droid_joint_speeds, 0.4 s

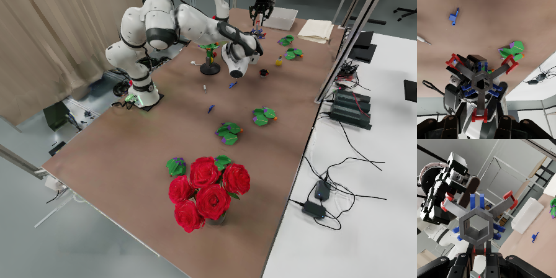R joints -17 44 53 -112 87 119 -93, 459 12 301, -19 97 14, 55 22 -81, 19. L joints -71 3 27 -117 -68 151 -88, 490 15 372, 20 -76 -61, 98 19 8, 42. Camera 859 -1159 866, -32 51 -80, 86 50 -3

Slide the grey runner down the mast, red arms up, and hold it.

[0.00, 0.00, 0.00, 0.00, 0.00, 0.00, 0.00, 1.00, -0.01, 0.00, 0.01, 0.00, 0.00, 0.00, 0.00, 0.52]
